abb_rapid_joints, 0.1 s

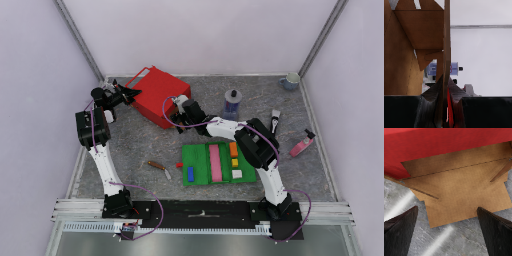R joints 43 124 82 5 3 0, 413 80 54, 61 52 -60, 66 -75 2, 85. L joints 18 137 81 56 66 -89, 539 301 125, 66 -75 -1, -1 -2 100, 2. Camera -153 -5 970, 50 4 -87, 2 -100 -4
T_ROB_R: MoveAbsJ [43.2,123.8,82.5,4.5,3.3,0.2], vmax, fine, tool0;
T_ROB_R: g_MoveTo 85.3;
T_ROB_L: MoveAbsJ [18.1,137.4,81.5,55.7,66.3,-88.5], vmax, fine, tool0;
T_ROB_L: g_MoveTo 2.4;

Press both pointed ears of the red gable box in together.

T_ROB_R: MoveAbsJ [42.7,123.9,84.0,3.8,3.5,0.0], vmax, fine, tool0;
T_ROB_R: g_MoveTo 86.0;
T_ROB_L: g_MoveTo 0.0;
